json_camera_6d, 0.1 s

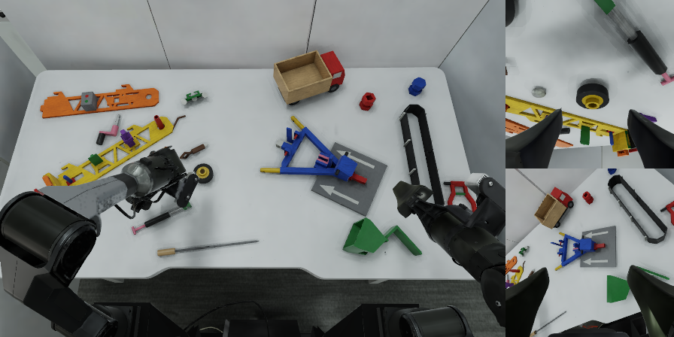R 286 59 612, -10 -36 93, 81 52 28, 90. L -251 37 844, -44 18 88, -37 86 -36, 75. Camera 847, -2 -40 -92
{"right": {"position": [0.286, 0.059, 0.612], "rotation": [0.584, -0.776, -0.238, 0.806, 0.519, 0.284], "gripper": 0.090}, "left": {"position": [-0.251, 0.037, 0.844], "rotation": [0.819, 0.484, 0.307, -0.373, 0.856, -0.357], "gripper": 0.075}}

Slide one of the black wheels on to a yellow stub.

{"right": {"position": [0.286, 0.059, 0.612], "rotation": [0.584, -0.776, -0.238, 0.806, 0.519, 0.284], "gripper": 0.090}, "left": {"position": [-0.250, 0.036, 0.845], "rotation": [0.810, 0.498, 0.310, -0.383, 0.849, -0.363], "gripper": 0.074}}
